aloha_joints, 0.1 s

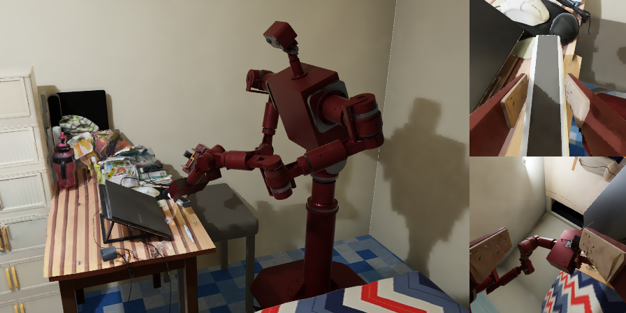R joints 125 -96 -67 -64 107 81 -50, 549 -197 182, 55 74 39, 58 0 -81, 74. L joints -2 101 2 -50 -85 38 19, 623 -95 57, 18 -65 -74, -97 -26 -1, 38. Base. Camera 1026 1527 841, -35 -87 -34, -93 37 0
[-0.038, 1.766, 0.026, -0.871, -1.484, 0.665, 0.335, 0.52, 2.173, -1.668, -1.168, -1.124, 1.872, 1.419, -0.879, 1.00, 0.000, 0.000, 0.000]

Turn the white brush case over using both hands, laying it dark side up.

[-0.003, 1.779, 0.031, -0.823, -1.498, 0.643, 0.383, 0.00, 2.173, -1.668, -1.168, -1.124, 1.872, 1.418, -0.879, 1.00, 0.000, 0.000, 0.000]
